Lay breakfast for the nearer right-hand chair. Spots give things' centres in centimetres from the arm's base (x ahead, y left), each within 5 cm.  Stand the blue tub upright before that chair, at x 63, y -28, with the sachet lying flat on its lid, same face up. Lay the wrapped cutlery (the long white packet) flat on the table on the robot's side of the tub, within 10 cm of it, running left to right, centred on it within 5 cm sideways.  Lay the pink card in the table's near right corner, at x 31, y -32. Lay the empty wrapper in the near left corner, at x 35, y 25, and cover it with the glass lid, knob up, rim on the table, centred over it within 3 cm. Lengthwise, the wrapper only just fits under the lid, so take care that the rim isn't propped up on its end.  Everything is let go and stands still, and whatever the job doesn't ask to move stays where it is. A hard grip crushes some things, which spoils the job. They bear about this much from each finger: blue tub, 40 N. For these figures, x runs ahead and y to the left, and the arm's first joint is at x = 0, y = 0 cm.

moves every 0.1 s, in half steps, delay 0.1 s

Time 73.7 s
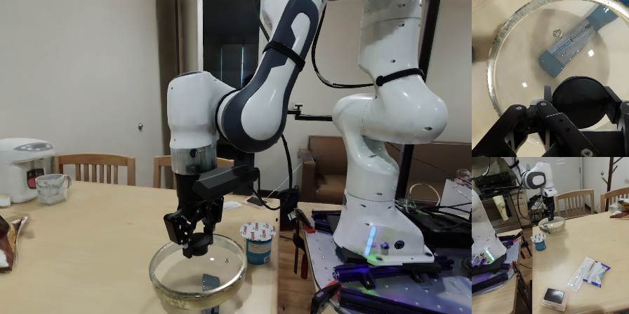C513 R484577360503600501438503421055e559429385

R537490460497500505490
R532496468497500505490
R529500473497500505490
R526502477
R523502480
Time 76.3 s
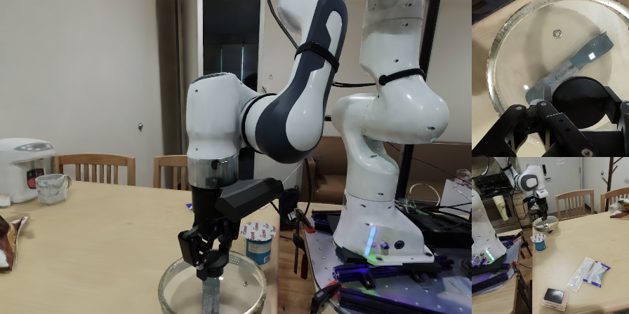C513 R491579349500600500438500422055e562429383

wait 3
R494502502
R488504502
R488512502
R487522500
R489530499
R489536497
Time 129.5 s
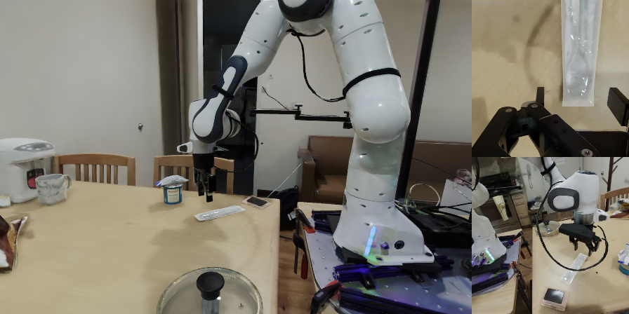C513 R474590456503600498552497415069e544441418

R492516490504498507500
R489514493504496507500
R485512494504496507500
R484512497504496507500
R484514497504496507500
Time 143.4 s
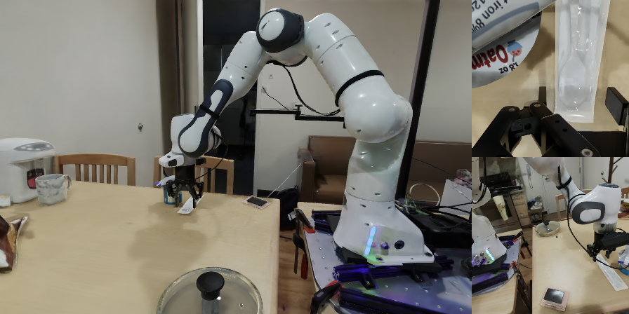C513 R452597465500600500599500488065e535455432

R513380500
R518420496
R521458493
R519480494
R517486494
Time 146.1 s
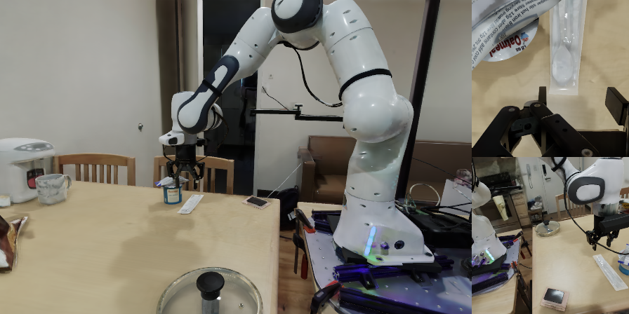C513 R454582465500600500599500488065e542446427

hold
hold
hold
hold
hold
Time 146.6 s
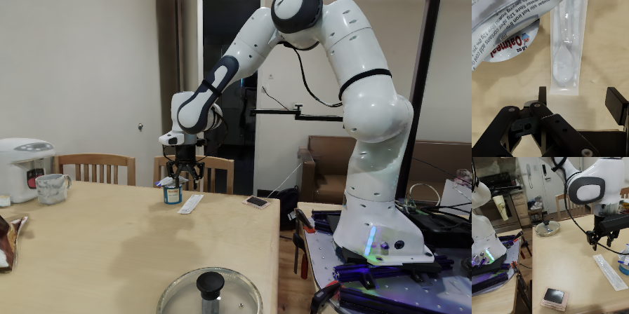C513 R454582465500600500599500488065e541447427

hold
hold
hold
hold
hold
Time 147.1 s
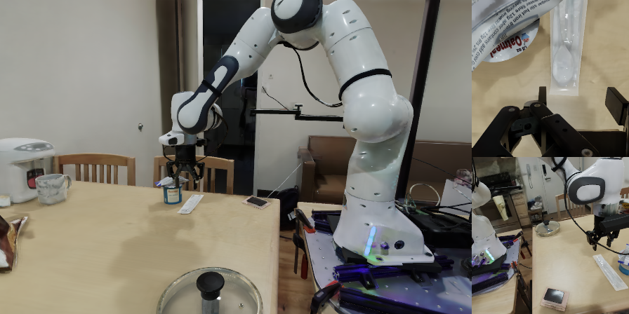C513 R454582465500600500599500488065e541447427

hold
hold
hold
hold
hold
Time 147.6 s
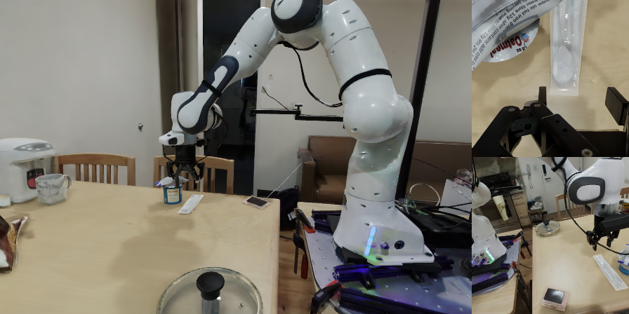C513 R454582465500600500599500488065e541447427

done
